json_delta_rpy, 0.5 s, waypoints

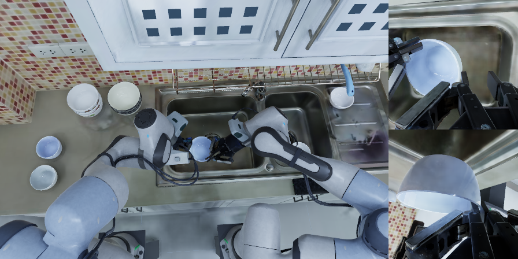R 333 -132 136, -29 75 -60, -83 -50 -23, 7. L 370 -21 176, 0 -26 -97, 3 97 -26, 32. Camera 58 -53 1210, 35 -2 -93, -6 -100 0

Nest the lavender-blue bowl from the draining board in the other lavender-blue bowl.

{"right": {"position": {"x": 3.0, "y": 5.4, "z": 0.2}, "rotation": {"roll": -0.3, "pitch": 0.9, "yaw": -1.3}, "grip": 0.01}, "left": {"position": {"x": 6.7, "y": -13.4, "z": -5.6}, "rotation": {"roll": -1.1, "pitch": 0.5, "yaw": 1.3}}}
